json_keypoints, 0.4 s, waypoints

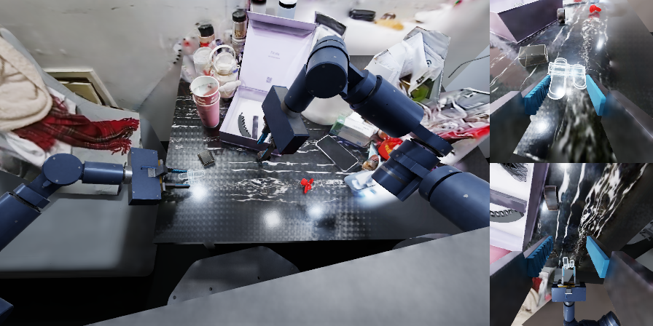R 493 -155 134, -2 34 -94, -100 -4 0, 43. L 492 95 32, 3 -81 -58, -100 -3 0, 46. Base. Head -12 62. Camera 152 -16 705, 47 -12 -88, -21 -98 2
{"right": {"points": [494.8, -195.1, 247.4, 524.5, -153.5, 134.3, 461.2, -155.8, 134.6]}, "left": {"points": [488.7, 192.5, 101.7, 459.2, 93.6, 32.1, 525.2, 95.9, 32.3]}, "base": [0.0, 0.0, 0.000], "head": [-0.207, 1.083]}

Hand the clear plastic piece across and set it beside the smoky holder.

{"right": {"points": [493.9, -194.3, 247.6, 523.3, -152.7, 134.6, 461.1, -155.3, 134.7]}, "left": {"points": [488.2, 192.0, 89.5, 460.5, 93.1, 19.9, 522.9, 95.3, 19.9]}, "head": [-0.207, 1.081]}
